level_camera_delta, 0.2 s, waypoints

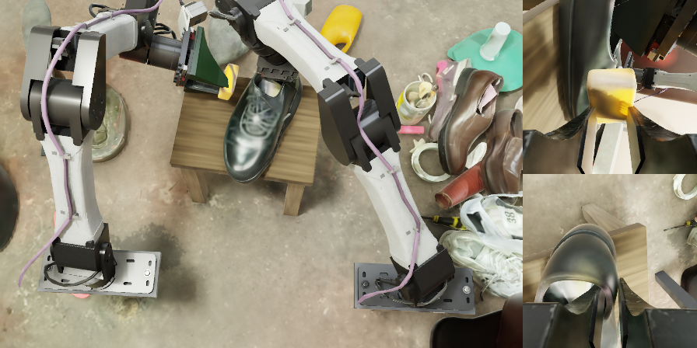R 58 962 492, 39 90 18, 89 -32 -31, 14. L -72 932 472, 95 28 -11, 28 -96 -7, 30. Camera 1292, 0 95 30, 100 0 0

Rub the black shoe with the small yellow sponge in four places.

R496502498499498502486 L478492469501488504488
